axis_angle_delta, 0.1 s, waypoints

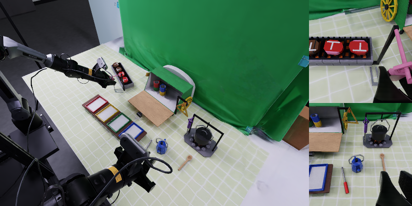R 251 -289 218, 83 2 -56, 3 -100 1, 20. L 419 206 106, 74 -20 -64, -27 -96 -1, 22. Camera 125 -444 698, 45 48 -75, 74 -68 0

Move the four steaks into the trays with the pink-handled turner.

right position: 0.1 -0.1 -0.3; rotation: -0.16 0.41 0.90 0.9; gripper: 2.0
left position: -0.1 0.1 0.7; rotation: 0.75 0.66 -0.07 0.1; gripper: 0.0
